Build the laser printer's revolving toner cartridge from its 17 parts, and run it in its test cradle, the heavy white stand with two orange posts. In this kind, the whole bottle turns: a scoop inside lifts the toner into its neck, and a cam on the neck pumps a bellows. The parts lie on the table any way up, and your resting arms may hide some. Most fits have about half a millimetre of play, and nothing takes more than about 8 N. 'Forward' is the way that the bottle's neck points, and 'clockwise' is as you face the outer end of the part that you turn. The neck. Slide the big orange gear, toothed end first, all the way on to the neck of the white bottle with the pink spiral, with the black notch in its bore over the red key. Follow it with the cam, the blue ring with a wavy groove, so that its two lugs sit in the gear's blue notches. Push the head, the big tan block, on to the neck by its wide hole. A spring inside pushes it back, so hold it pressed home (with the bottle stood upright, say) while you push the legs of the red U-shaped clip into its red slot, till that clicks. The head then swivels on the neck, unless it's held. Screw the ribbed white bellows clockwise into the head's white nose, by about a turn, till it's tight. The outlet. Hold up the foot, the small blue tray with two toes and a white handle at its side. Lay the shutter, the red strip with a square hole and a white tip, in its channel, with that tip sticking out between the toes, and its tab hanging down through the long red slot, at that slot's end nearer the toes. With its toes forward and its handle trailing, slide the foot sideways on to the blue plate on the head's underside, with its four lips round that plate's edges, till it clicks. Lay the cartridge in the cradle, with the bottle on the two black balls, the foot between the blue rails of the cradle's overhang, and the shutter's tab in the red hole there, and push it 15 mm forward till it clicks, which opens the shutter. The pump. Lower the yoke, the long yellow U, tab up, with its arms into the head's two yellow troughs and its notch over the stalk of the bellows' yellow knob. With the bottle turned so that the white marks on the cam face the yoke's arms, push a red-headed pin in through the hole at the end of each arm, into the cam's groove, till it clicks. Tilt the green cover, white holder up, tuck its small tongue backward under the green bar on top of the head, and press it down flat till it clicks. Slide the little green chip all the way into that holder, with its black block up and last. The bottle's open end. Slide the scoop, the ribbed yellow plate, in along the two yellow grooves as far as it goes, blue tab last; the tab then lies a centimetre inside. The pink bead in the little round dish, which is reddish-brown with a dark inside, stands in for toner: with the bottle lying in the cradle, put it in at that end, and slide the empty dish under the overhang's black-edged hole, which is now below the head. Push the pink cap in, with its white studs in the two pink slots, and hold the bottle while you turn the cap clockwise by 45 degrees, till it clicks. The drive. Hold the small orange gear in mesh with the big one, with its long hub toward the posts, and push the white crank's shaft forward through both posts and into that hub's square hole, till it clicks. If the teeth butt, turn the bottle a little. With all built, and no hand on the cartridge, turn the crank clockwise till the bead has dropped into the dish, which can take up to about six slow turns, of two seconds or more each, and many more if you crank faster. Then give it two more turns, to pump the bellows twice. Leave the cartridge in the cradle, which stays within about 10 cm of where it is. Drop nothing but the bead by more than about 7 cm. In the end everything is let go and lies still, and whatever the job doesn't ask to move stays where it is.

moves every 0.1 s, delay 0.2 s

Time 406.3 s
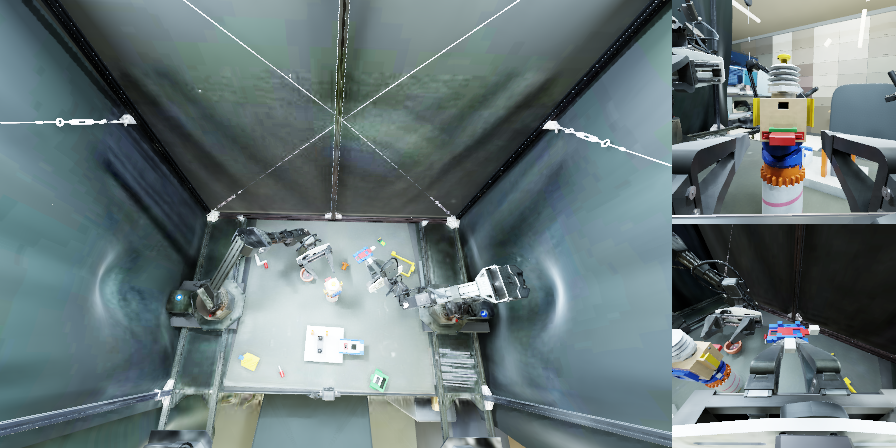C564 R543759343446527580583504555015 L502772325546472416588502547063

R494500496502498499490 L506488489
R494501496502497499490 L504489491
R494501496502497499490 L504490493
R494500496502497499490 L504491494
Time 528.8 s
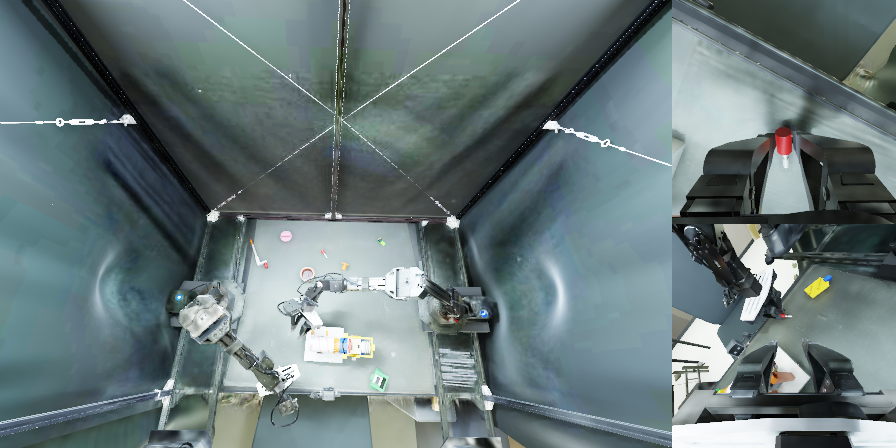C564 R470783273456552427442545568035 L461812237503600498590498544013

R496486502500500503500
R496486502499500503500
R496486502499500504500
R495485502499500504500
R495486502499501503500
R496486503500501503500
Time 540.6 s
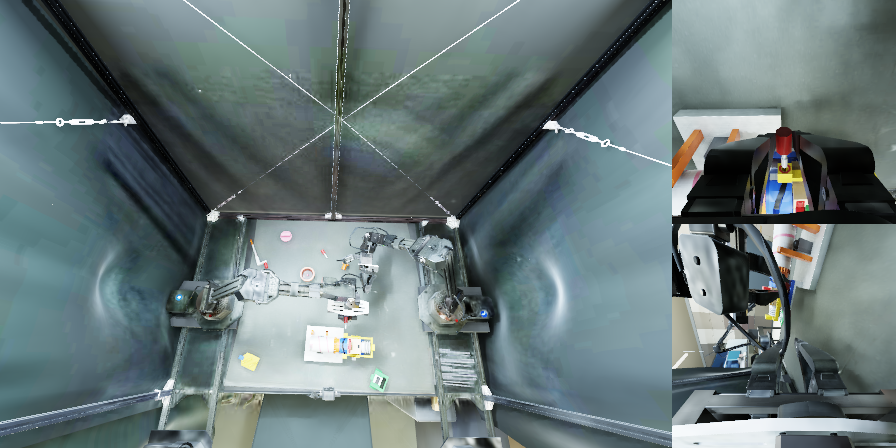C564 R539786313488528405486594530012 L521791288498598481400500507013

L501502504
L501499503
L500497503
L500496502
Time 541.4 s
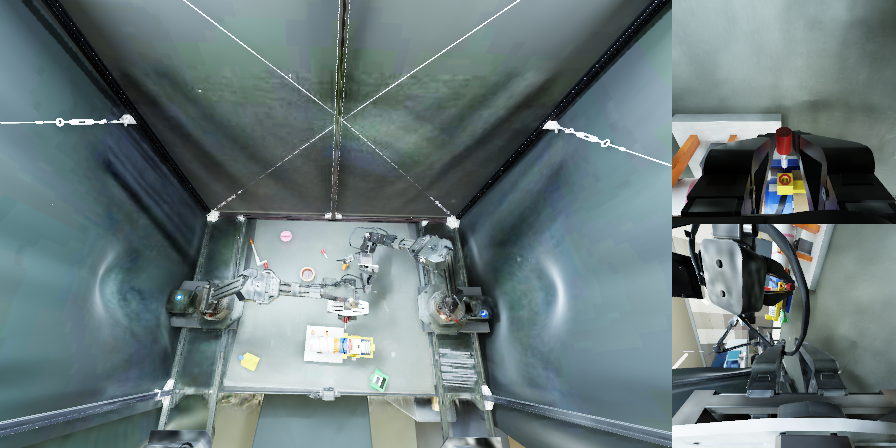C564 R539786313488528405486594530012 L521793288498598481400499506013

L501494502
L501494502
L501494502
L501494502
L501495501
L501495501
L501495501
L501495501
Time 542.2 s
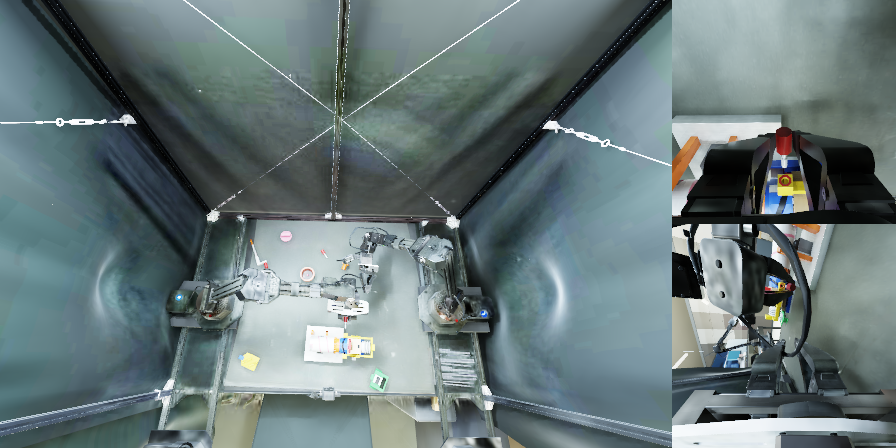C564 R539786313488528405486594530012 L521793288498598481400499506013

L501495501
L501495500
L501495500
L501496500
L501497500
L501497500
L501498500
L501498500
L501498500
L501498500
L501498497502500500490
L501497494504501500490
L501497491505502500490
L501498488503501500490
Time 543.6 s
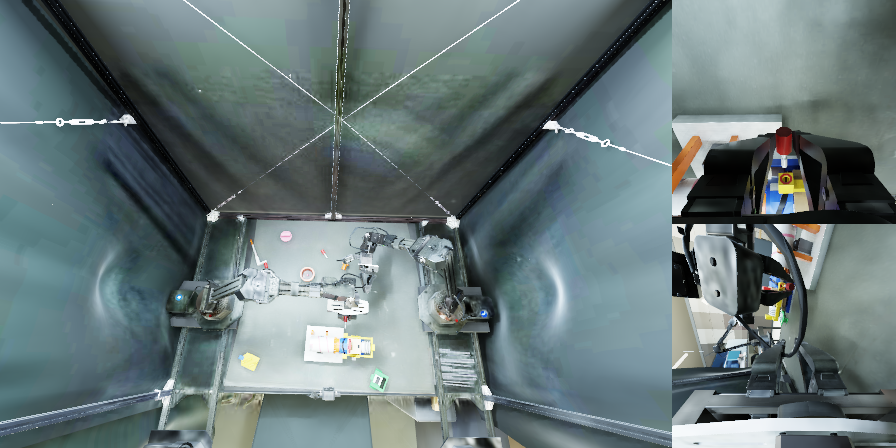C564 R539786313488528405486594530012 L521793289498598482400499506013

L501500487
L501500491
L501500494
L501502496
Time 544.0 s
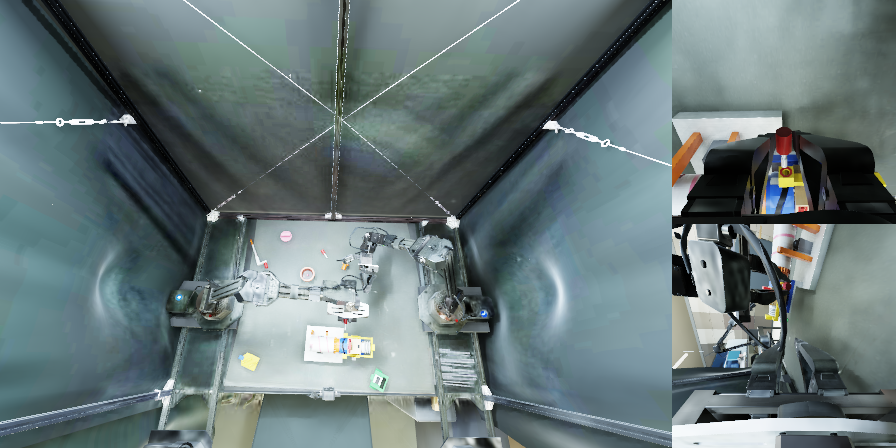C564 R539786313488528405486594530012 L521792287498599485400499508013

L501502496
L501502496
L501502496
L501502496
L501501496
L500502497
L500502498
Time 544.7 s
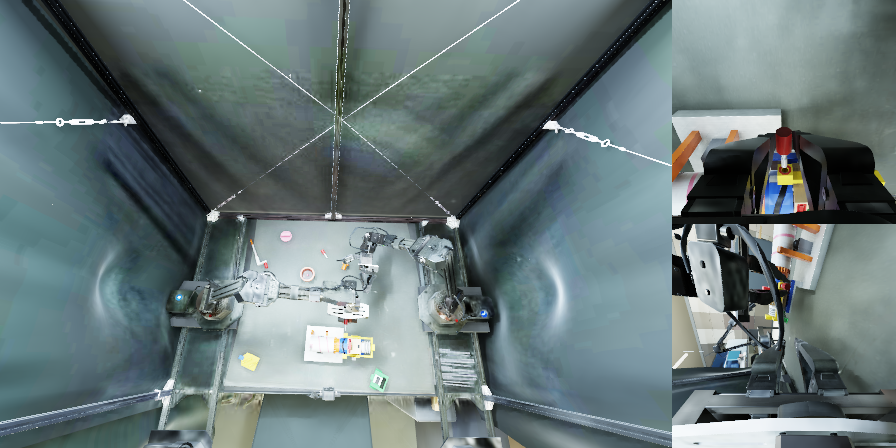C564 R539786313488528405486594530012 L521791286498599485400499507013

L500502500
L501502501
L501502501
L500503501
L499503501
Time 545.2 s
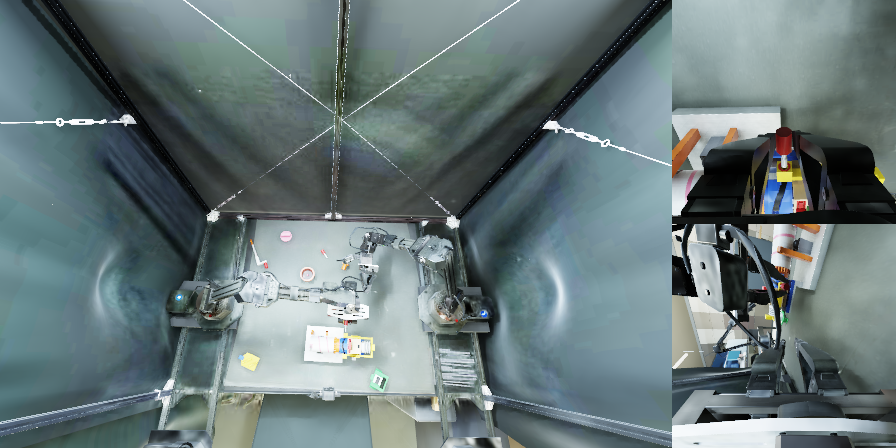C564 R539786313488528405486594530012 L521791285499599485400500507013

L499504501
L499503501
L499504501
L499503501
L499504501
L499503501
L499503501
L499503501
L499503501
L499503501
L499505500
L499506500
L499506500
L498505499
L498505500
L497506500
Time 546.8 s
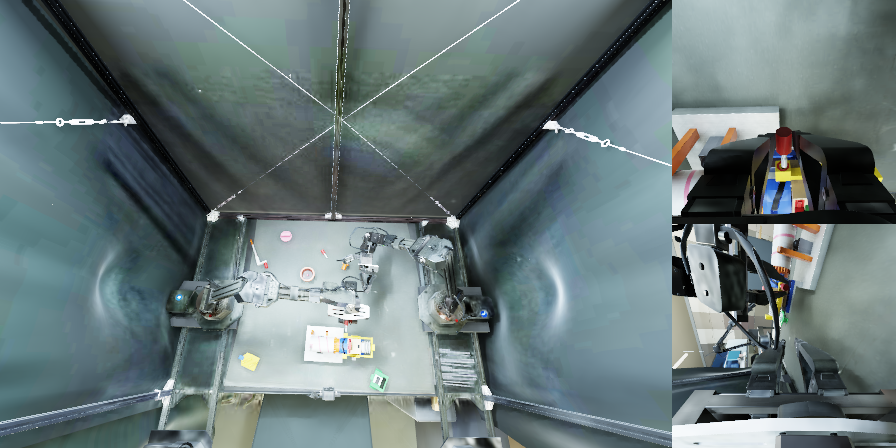C564 R539786313488528405486594530012 L522791285499599485400500507013

L497506499
L497506500
L497505499
L497506500
L497506499
L497506499
L497506499
L497506499
L497506499
L498505500
L498503500
L499502500
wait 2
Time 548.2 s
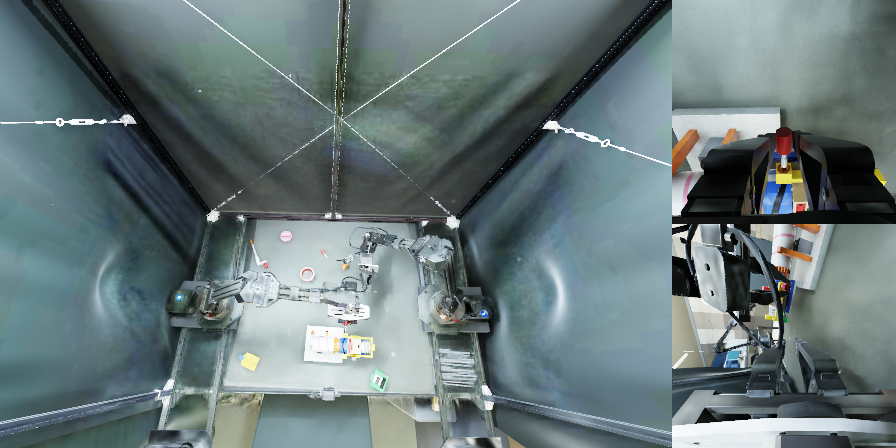C564 R539786313488528405486594530012 L521792285498599485400499507013

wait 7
L500499499
L500498499
L500498499
L501498499
L501498500
L501498500
L501498500
L501498500
L501498500
L501498500
L501498500
L501498500
L501498500
L501498500
L501498500
L501498500
L501498500
L501498500
L501498500
L501498500
L501498500
L501498500
L501498500
L501498500
L501498500
L501498500
L501498500
L502499498
L502499497
L502499496
L501500496
L501500496
L500500496
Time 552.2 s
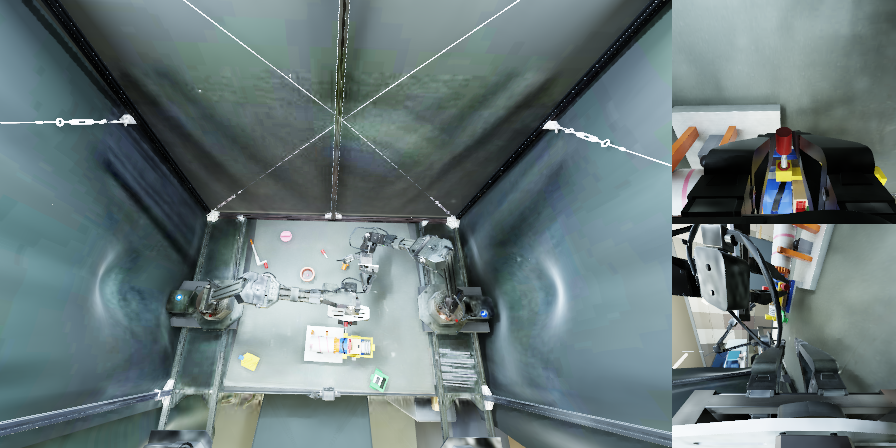C564 R539786313488528405486594530012 L521792284498599485400499507013

L500500495
L500500493
L500500492
L501500492
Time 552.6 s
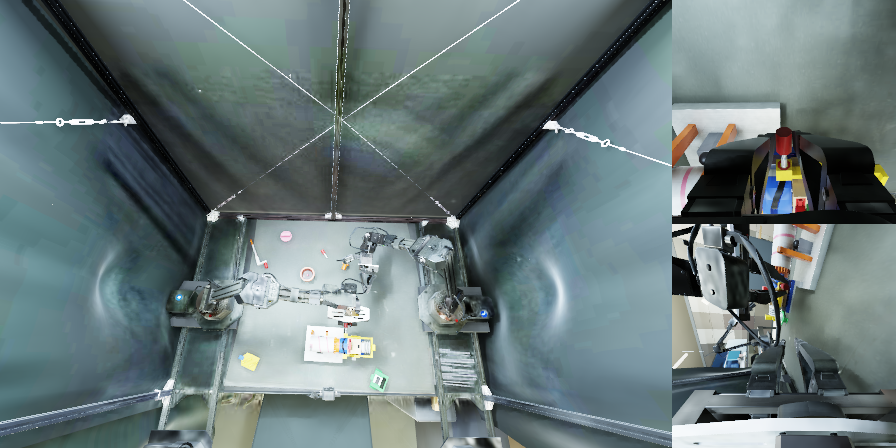C564 R539786313488528405486594530012 L521791283498599485400499507013

L501500493
L501501492
L500501490
L500502488
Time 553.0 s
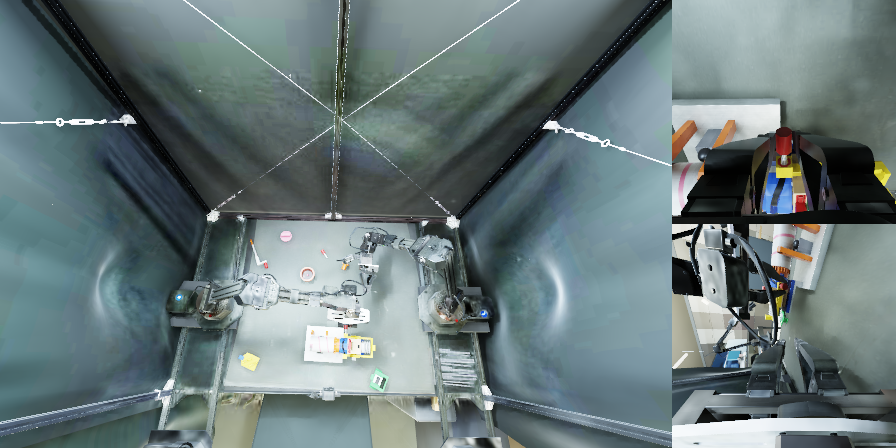C564 R539786313488528405486594530012 L521791282498599486400499506013

L500501490
L499501491
L500501495
L500501496
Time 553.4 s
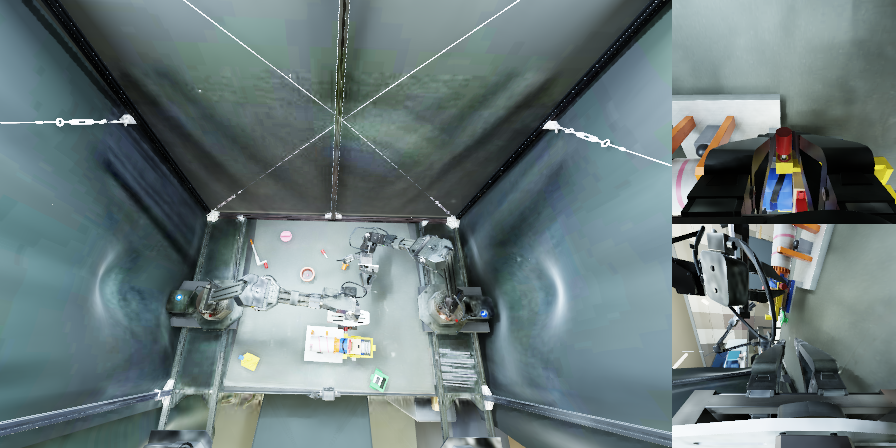C564 R539786313488528405486594530012 L521791280498599486400499507013

L500501497
L501501497
L501501497
L500501497
L500501497
L501501497
L501501497
L500501497
L500501497
L501501497
L501501497
L500501497
L500501497
L501501497
L501501497
L500501497
L500501497
L501501497
L501501497
L500501497
L500501497
L501501496
L500501494
L500501494
L500501494
L500501496
L500501496
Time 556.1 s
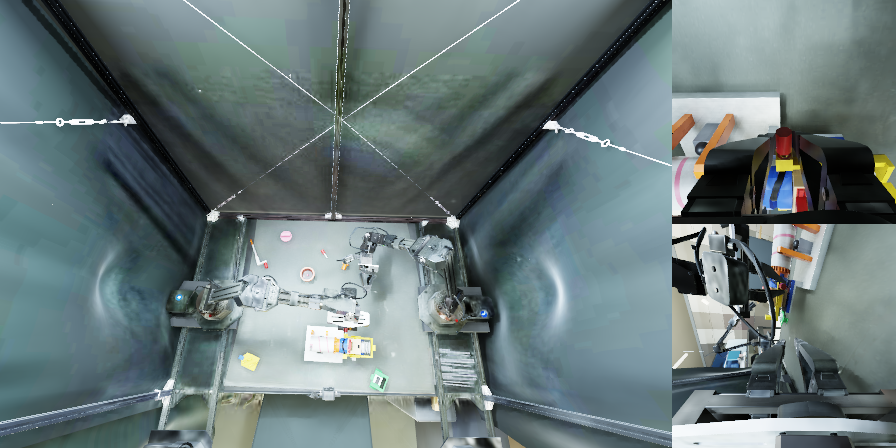C564 R539786313488528405486594530012 L521791279498599486400499507013

L500501496
L500501496
L500501496
L500501496
L500501497
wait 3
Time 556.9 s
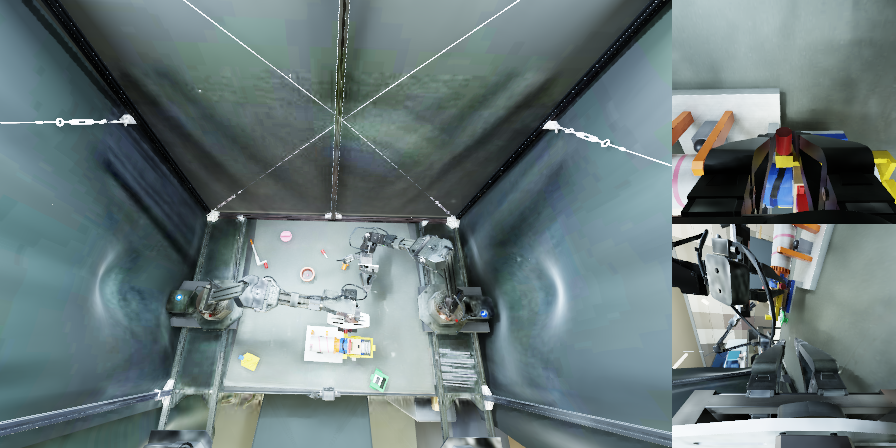C564 R539786313488528405486594530012 L521792278498599485400499507013

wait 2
L500500500
L500500498
L500500497
L500500496
L500500495
L500500493
L500500492
L500499492
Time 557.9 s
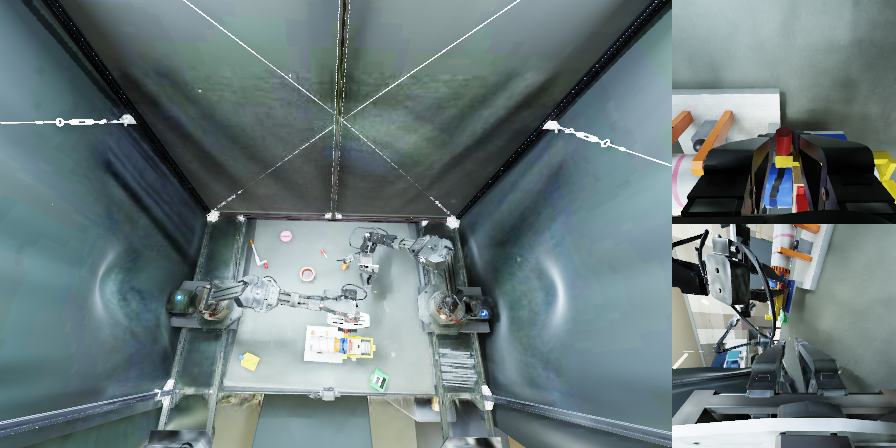C564 R539786313488528405486594530012 L521792278498599485400499507013

L500499492
L500499492
L500499492
L500499492
L500499492
L500499492
L500499492
L499500493
L500500493
L499500493
L499500493
L500500493
L500500493
L498500492
L498500490
L498500489
L498500487
L498500488
L498500488
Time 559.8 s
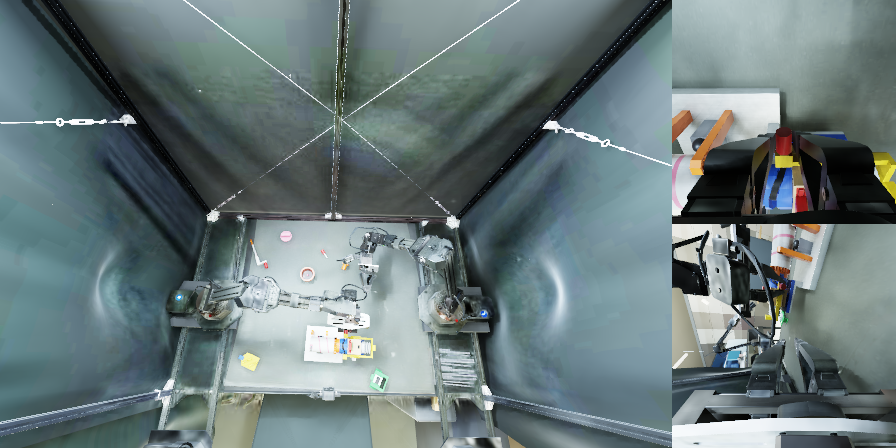C564 R539786313488528405486594530012 L521792278498599486400499506013

L498500488
L498500488
L498500488
L498500488
L498500488
L498500488
L498500488
L498500490
L498500493
L498500495
L498500498
L499499499
L499499499
L498500501
L498500503
L499499503
L499499502
L499499502
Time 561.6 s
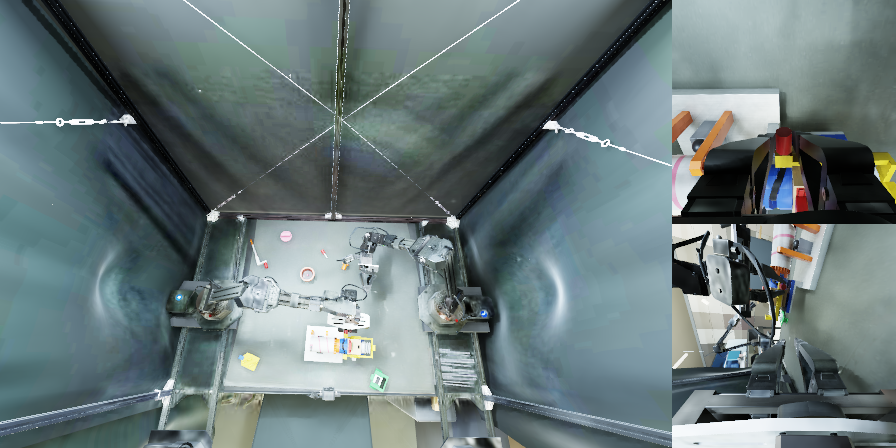C564 R539786313488528405486594530012 L521792278498599486400499507013

L498499502
L499499502
L498499502
L499499502
L498499502
L499499502
L498499502
L499499502
L498499502
L499499502
L499499502
L499499502
L498499502
L499499502
L498499502
L499499502
L499499502
L499499502
L498499502
L499499502
L498499502
L499499502
L497499503
L497499505
L496499507
L496499507
L496498509
L496498510
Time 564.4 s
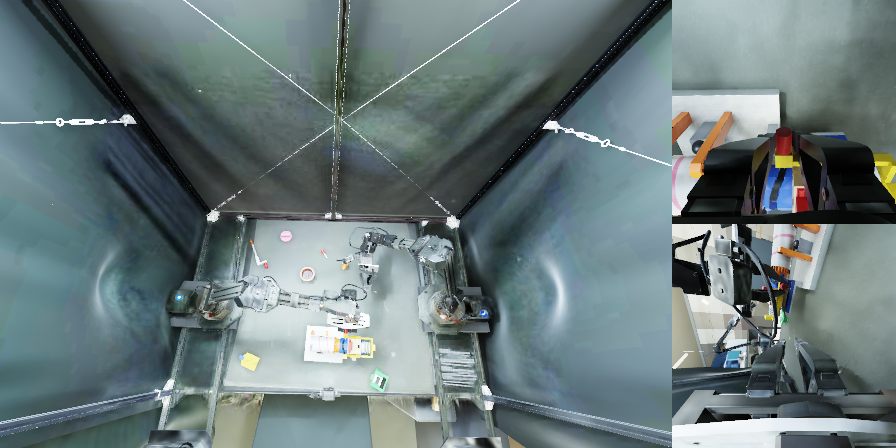C564 R539786313488528405486594530012 L521792278498599486400499507013

L497496510
L497496510
L497496510
L497496510
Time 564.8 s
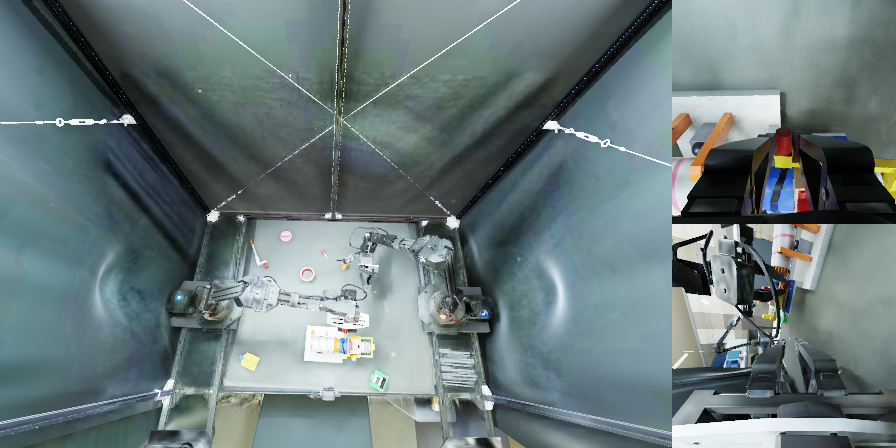C564 R539786313488528405486594530012 L521793278498599485400499507013

L497496510
L498496508
L500496507
L500500500
L500500500
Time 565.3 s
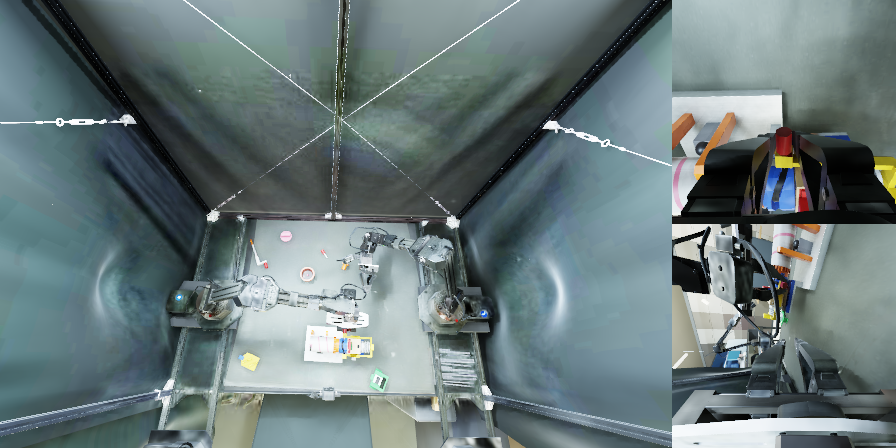C564 R539786313488528405486594530012 L520792278498599485400499508013

hold
hold
L500499502500500500518
L500499502500500500518
L500500501500500500513
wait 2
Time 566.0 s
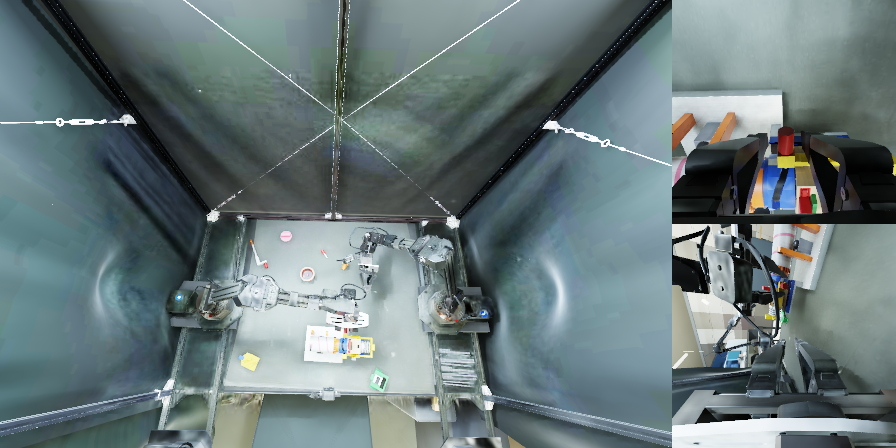C564 R539786313488528405486594530012 L520792278498599485400499508029

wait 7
R498500503502500498500 L500486502
R497499504503499496500 L500473505
R496499506504499495500 L500459508500501499500
R495498507505498496500 L500454510500502498500
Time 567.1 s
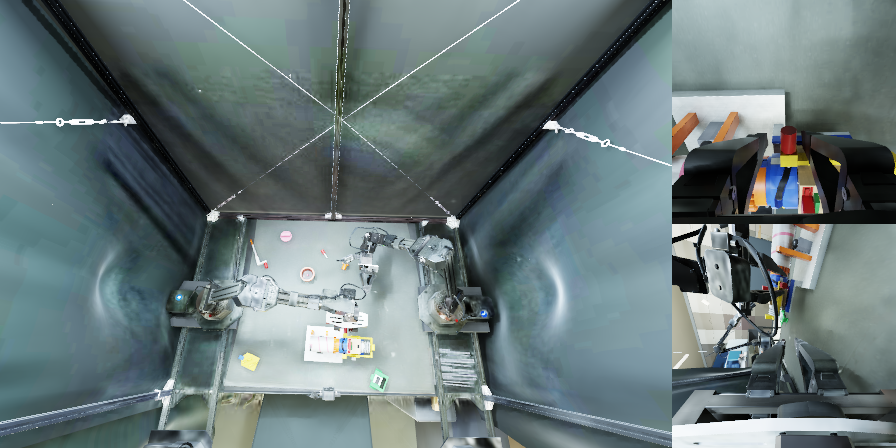C564 R539786314488529405488595530012 L519791278497599485400498508029

R495499505504498497500 L499460510
R495498504504498497504 L493463504501507497500
R495498504504498496500 L487463497502514496500
R495499503503498497500 L488469494502513496500
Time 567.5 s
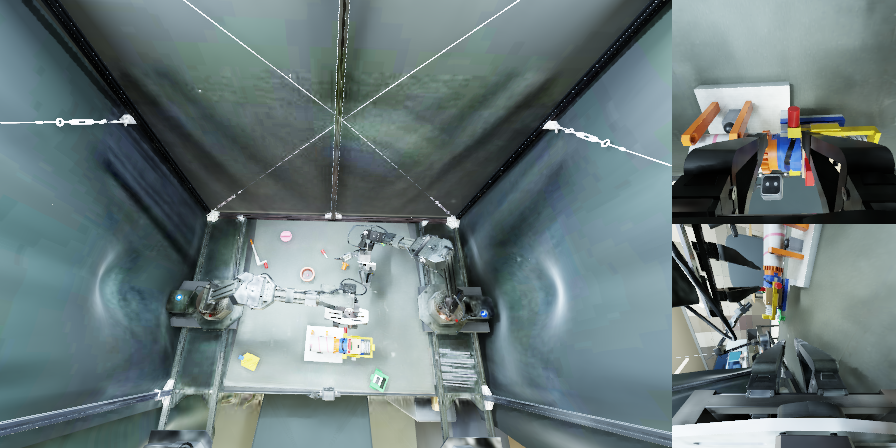C564 R538786316491534406493594535012 L517778281496599485401498512029

R494499504504498497500 L485475487503515497500
R494500504505498496500 L482480482503518497500
R493501505505498495505 L478484479504521497500
R493502505505498494505 L477487478504522498500
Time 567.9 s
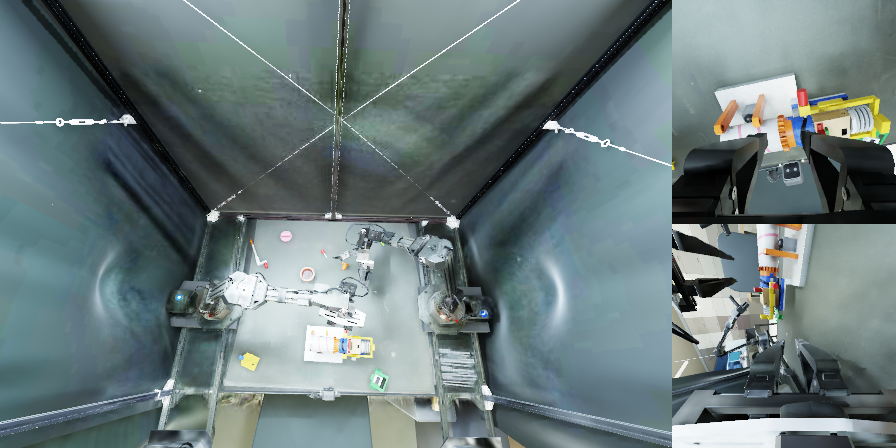C564 R537786318493538408498592538015 L513768279498599488404501529029

R493502506505498494505 L478491479504522498505
R493502506505498495500 L478493480504522498505
R492503506506499495500 L478494481504522498500
R492503506506499495500 L479495481504522498500
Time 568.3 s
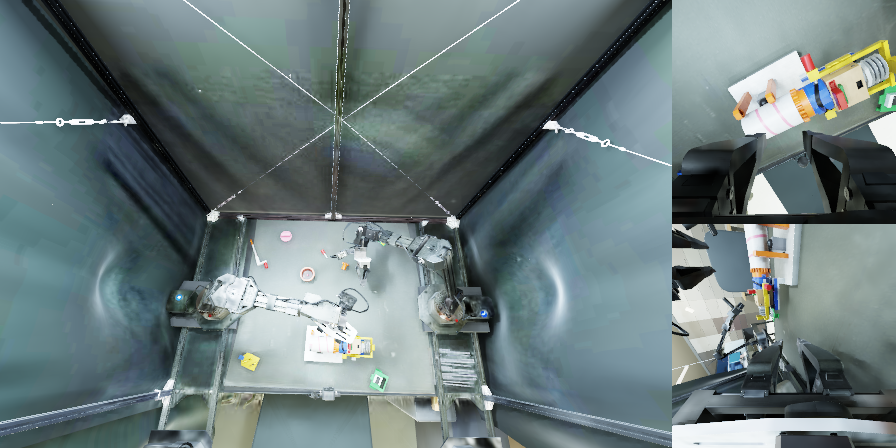C564 R535786321497544410504590544020 L505763272498600493416502554032

R492503506506499495500 L479498481504522498500
R492503506506499495500 L479499482504522498500
R491503506506500495505 L479500482504522498500
R491503506506500495505 L479501483504521498500
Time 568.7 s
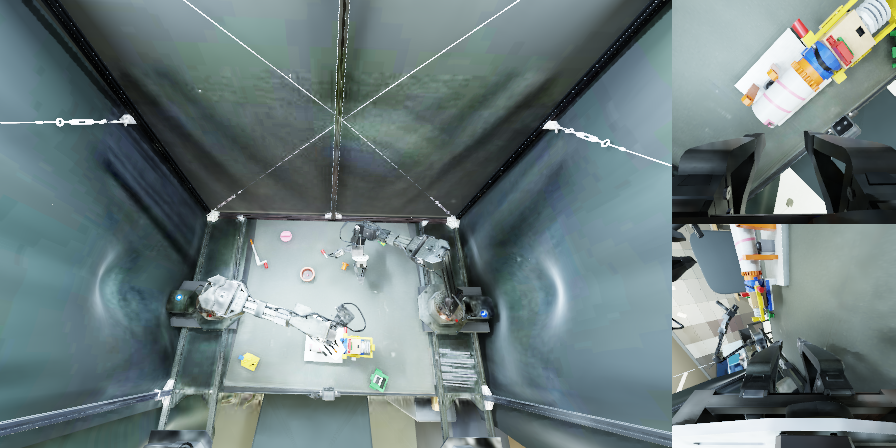C564 R534787323500550413510586550021 L498760265499600498435501576034

R491503507506500495505 L479502484504521499500
R491504507506500495500 L479503485505522499500
R492504506506500496500 L480503485505522498500
R491503506506500496500 L480503485504522498500
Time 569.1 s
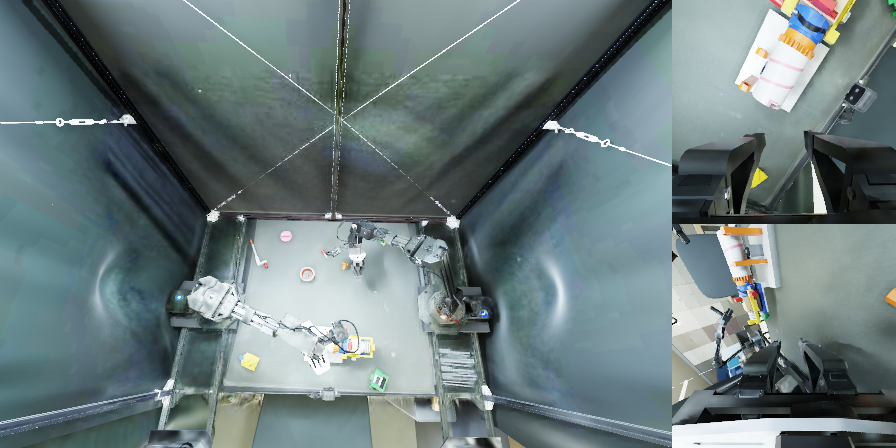C564 R532788326503555417517582555026 L490759259501600502458499591034

R491504506507500496500 L479504486504522499500
R490504507507501496500 L480505488504522499500
R490504507507501496505 L480506489505522499500
R490503507507501496505 L480506489505522498500
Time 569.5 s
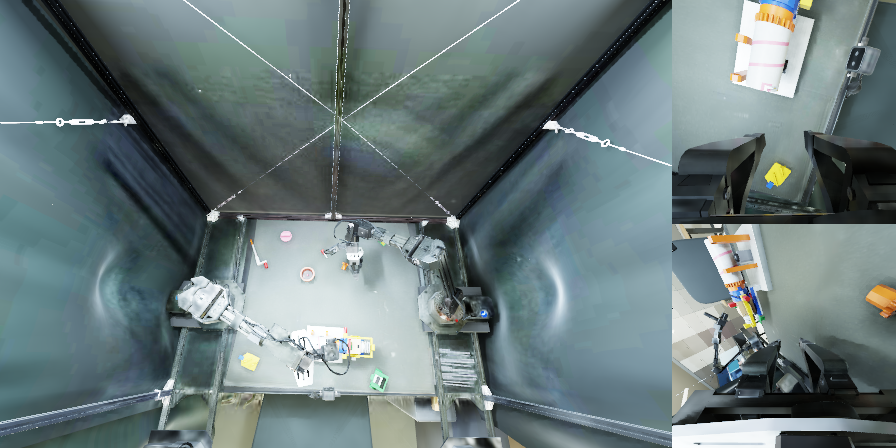C564 R531789329505561421522577560027 L483759254505600506485495599034

R490503507507501496505 L481507489505521498500
R490503507507501497500 L481507489505522499500
R489504507507501497500 L481508491505522499500
R489503507507502497500 L481508492505522499500
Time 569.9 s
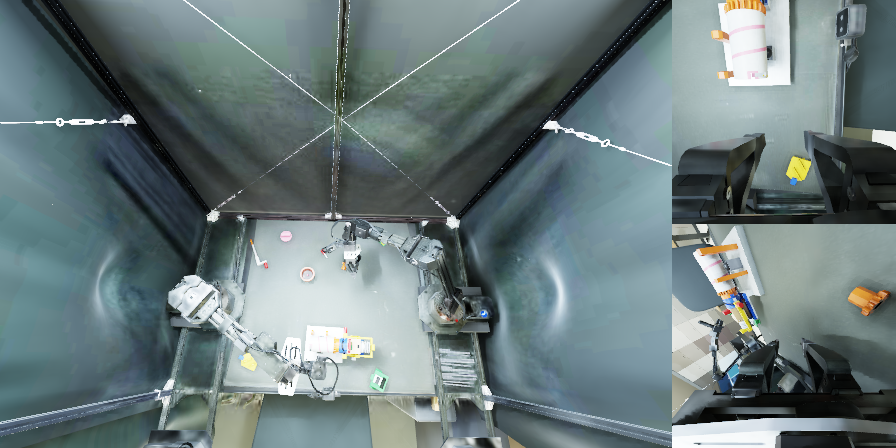C564 R529790333507566425528571565032 L475760250509599509512490599034

R489503507507502497500 L481509492505522499505
R489503507507502497500 L481509492505521499505
R491502504505501498500 L489507494504513499500
R492502504505501499505 L490507495503512500500
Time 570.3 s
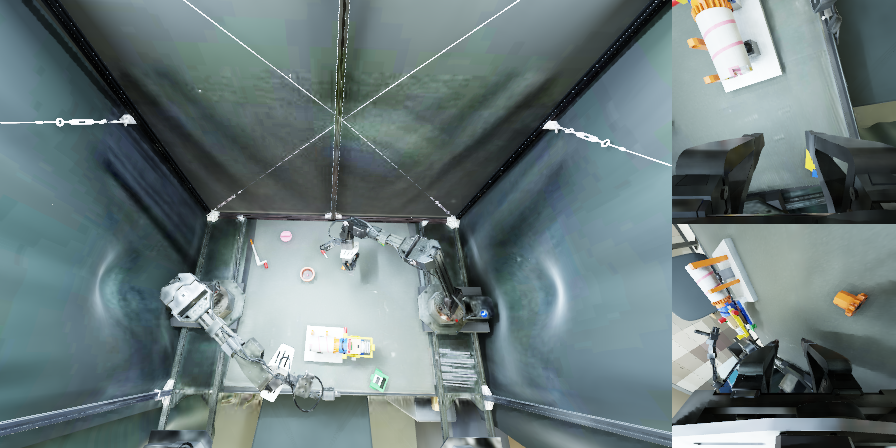C564 R527791336508571430534564569033 L468761248513599511538485591037

R492502503505501499505 L491508497504513500500
R491502504505501499500 L491508497504513500500
R493501502503500499500 L493507495503509500500
R493501502503500499500 L494507496502507500500
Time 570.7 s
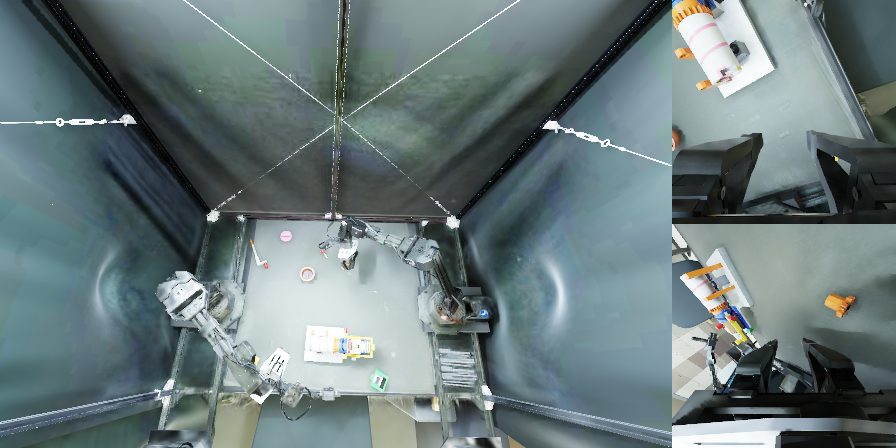C564 R525792338509574433537560571037 L464762246516598512553481583038

R493501502503500499500 L495507497503508500500
R493501502503501500500 L494507497503509500500
R493501502504501500500 L493508496503509500500
R493501502504501499500 L494508497503509499500
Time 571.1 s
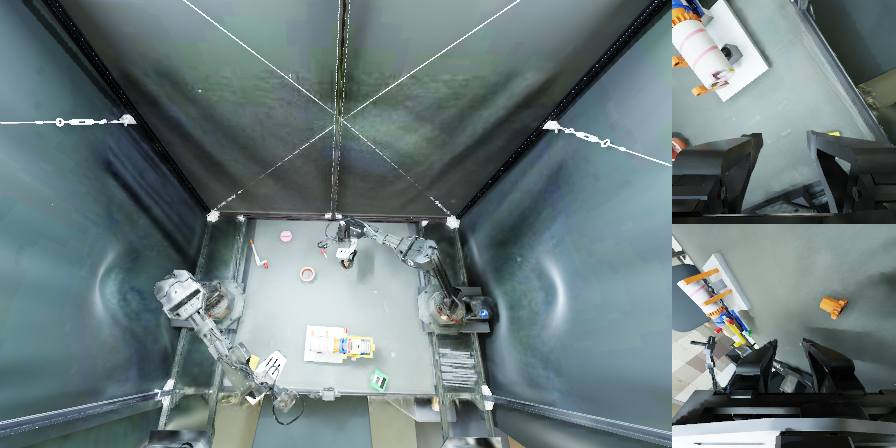C564 R524792339509575435538557572037 L461763245517598512561480577038

R493501501 L497507497502506500500
R494500500 L499506498502503500500
R495500500 L501505498
R495499499 L501506499
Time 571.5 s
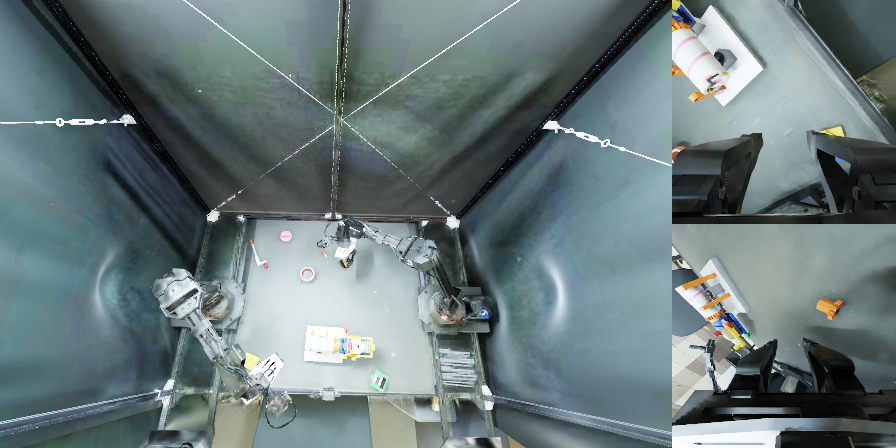C564 R524793340509577437540555573037 L459763245519597512567478570038

R495500499 L501505498
R496500499 L501506498
R496500499 L501505498
R496500499 L501505498
R496500499 L501505498
R496500499 L501505498
R496500499 L501505498
R496500499 L501505498
R496500499 L501505498
R497499500 L501505499
L500504499
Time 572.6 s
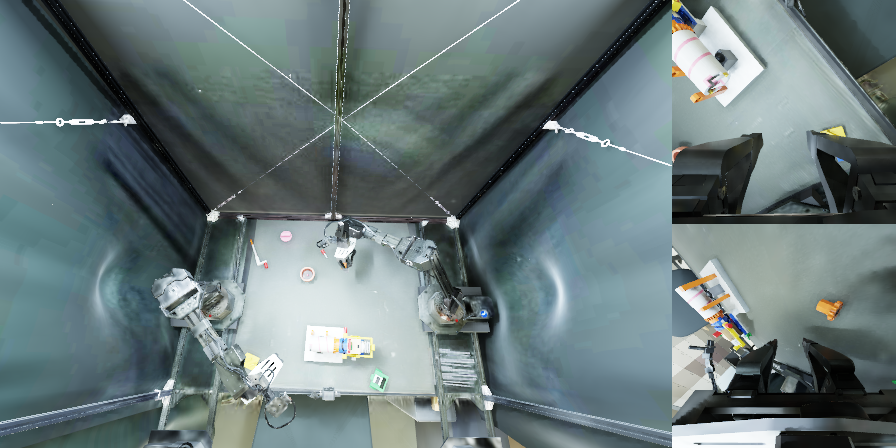C564 R523793340509577437540555574037 L459764245520597512568477570038

L501503500
L501502500
L501502500
L501502500
L501502500
L501502500
L500502500
hold
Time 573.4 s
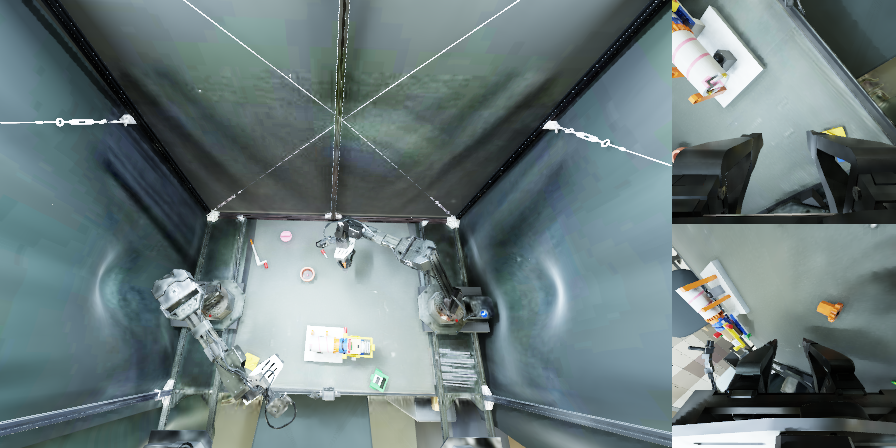C564 R522792340509578438540554574037 L459764244520597513568477569038

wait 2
R497501503502501499500 L494502499502507500500
R495502506504502498500 L487505498503515500500
R493503508506503498500 L482506497504521499500
R493504508506503498500 L480503497504523498500
